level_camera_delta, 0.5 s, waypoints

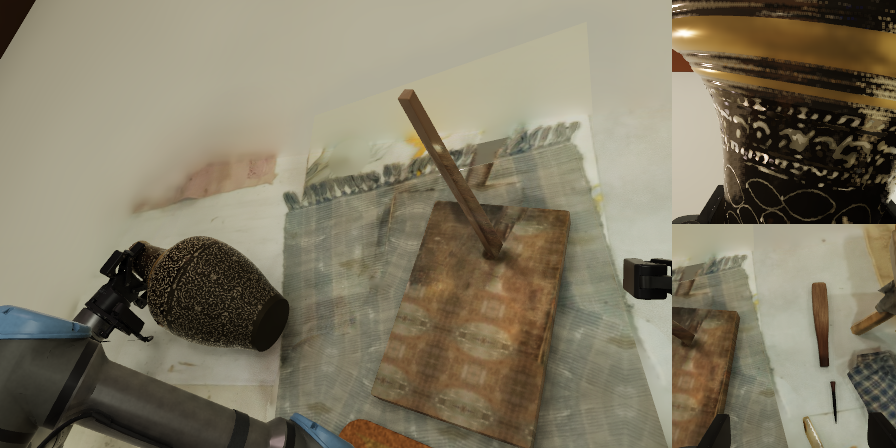R 140 535 198, 10 88 46, 97 1 -23, 88. L -819 854 544, 48 23 85, -9 97 -21, 87. Camera 982, -34 80 49, 92 39 0

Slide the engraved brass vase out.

L510498510510517493461
